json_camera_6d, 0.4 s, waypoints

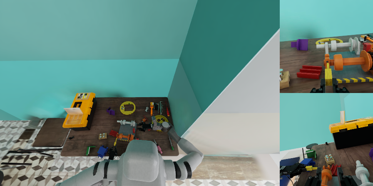R -19 324 1006, -100 1 -3, -3 -63 78, 31. L -246 517 1018, 14 -77 62, 99 12 -8, 13. Camera 1192, -1 -64 -77
{"right": {"position": [-0.019, 0.324, 1.006], "rotation": [0.015, -0.777, -0.629, -0.026, -0.629, 0.777], "gripper": 0.031}, "left": {"position": [-0.246, 0.517, 1.018], "rotation": [0.009, -0.628, -0.778, 0.990, 0.115, -0.081], "gripper": 0.013}}

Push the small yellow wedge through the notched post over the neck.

{"right": {"position": [-0.019, 0.323, 1.005], "rotation": [0.014, -0.777, -0.629, -0.026, -0.629, 0.777], "gripper": 0.032}, "left": {"position": [-0.247, 0.520, 1.021], "rotation": [-0.003, -0.633, -0.774, 0.990, 0.105, -0.090], "gripper": 0.000}}
